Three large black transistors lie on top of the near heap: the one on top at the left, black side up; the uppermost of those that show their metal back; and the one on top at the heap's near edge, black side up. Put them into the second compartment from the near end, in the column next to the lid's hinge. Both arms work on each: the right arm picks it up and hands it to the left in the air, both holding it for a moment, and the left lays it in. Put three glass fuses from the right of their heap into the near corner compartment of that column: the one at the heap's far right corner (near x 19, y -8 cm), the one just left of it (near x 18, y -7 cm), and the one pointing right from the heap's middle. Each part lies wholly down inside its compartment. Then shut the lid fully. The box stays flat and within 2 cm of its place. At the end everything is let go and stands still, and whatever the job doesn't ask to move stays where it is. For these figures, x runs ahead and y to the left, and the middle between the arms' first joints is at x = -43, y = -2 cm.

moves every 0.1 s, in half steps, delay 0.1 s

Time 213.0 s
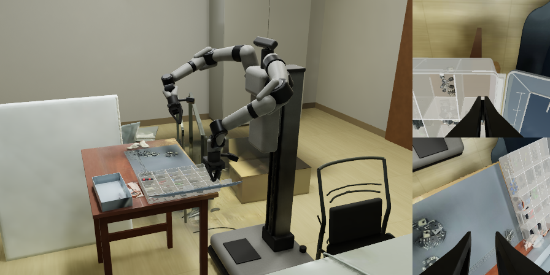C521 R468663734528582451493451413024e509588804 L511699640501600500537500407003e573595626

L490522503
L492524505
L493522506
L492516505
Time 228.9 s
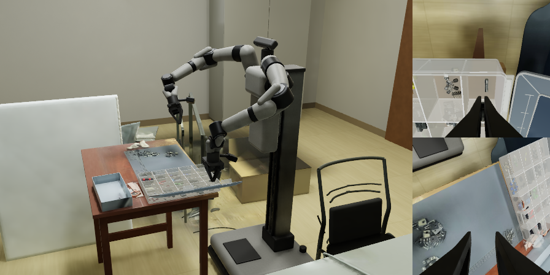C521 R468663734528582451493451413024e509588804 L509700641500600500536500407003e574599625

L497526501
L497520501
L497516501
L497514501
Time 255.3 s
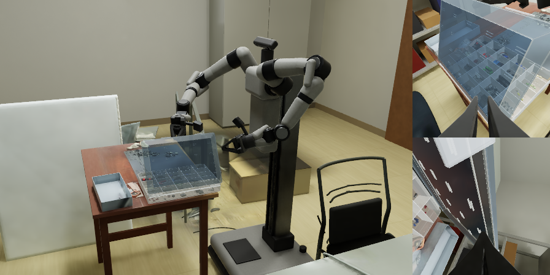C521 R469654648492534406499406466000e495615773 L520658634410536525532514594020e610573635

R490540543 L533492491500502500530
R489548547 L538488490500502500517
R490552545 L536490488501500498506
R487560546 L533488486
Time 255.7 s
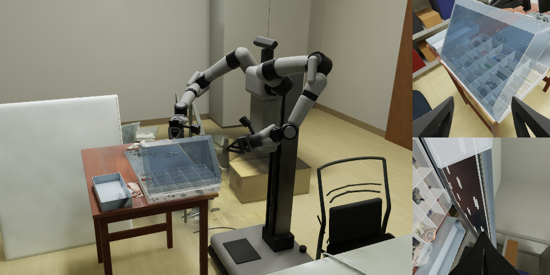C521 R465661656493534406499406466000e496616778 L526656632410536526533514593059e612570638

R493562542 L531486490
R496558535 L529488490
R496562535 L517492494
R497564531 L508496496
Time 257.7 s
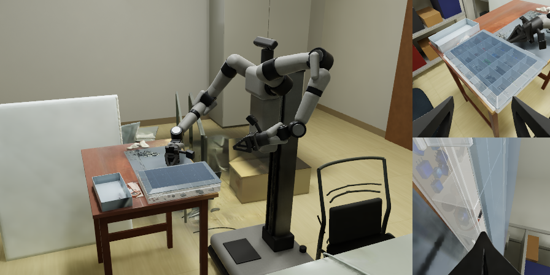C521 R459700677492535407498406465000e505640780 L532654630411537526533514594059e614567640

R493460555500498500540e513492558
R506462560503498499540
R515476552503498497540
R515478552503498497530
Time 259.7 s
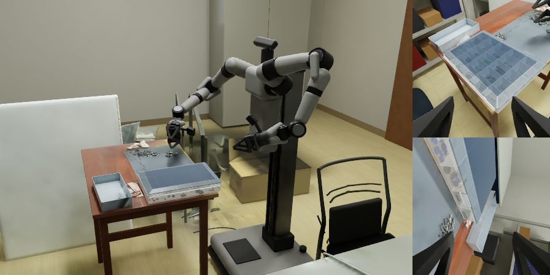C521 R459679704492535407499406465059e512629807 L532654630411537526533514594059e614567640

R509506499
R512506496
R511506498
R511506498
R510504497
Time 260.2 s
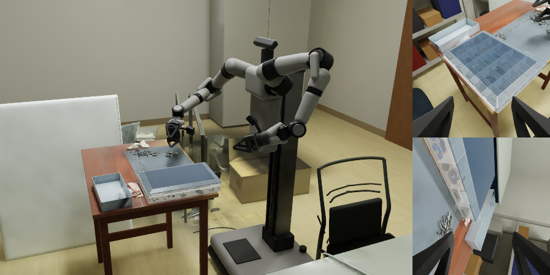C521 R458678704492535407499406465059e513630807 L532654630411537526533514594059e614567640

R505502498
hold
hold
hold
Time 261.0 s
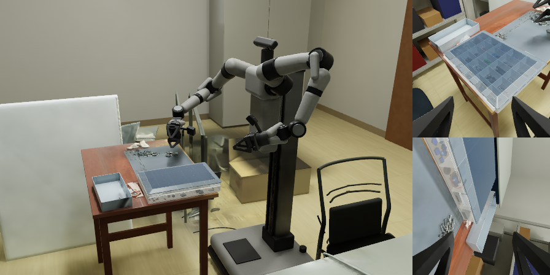C521 R459679704493535407498406465059e513630807 L532654630411537526533514594059e614567640

hold
hold
hold
hold
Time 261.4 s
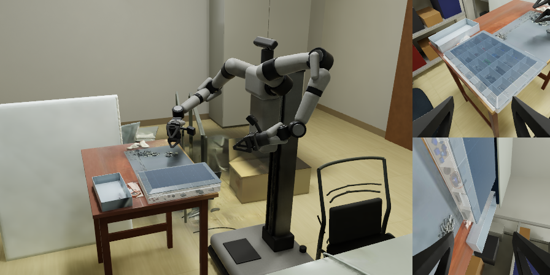C521 R459679704493535407498406465059e513630807 L532654630411537526533514594059e614567640

hold
hold
hold
hold
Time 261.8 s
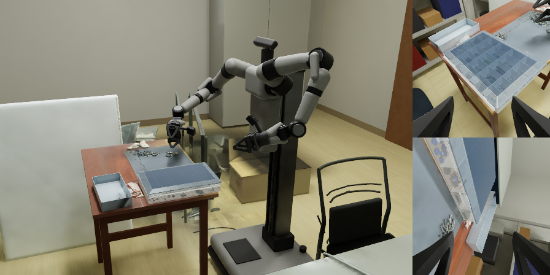C521 R459679704493535407498406465059e513630807 L532654630411537526533514594059e614567640

done
